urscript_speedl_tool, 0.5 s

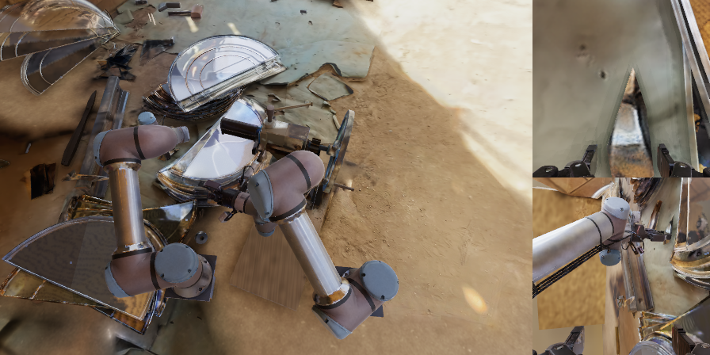R -239 1029 537, -89 23 40, 21 97 -10, 88. L -552 1341 920, 0 100 0, 63 0 -78, 63. Camera 1357, 2 87 50, 100 -2 0

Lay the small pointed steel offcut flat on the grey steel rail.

speedl(in_tool([0.000, 0.000, 0.000, 0.00, 0.00, 0.00]), a=5) # right
rq_move(1) # right
speedl(in_tool([0.000, 0.000, 0.001, 0.00, 0.00, 0.00]), a=5) # left
rq_move(187) # left
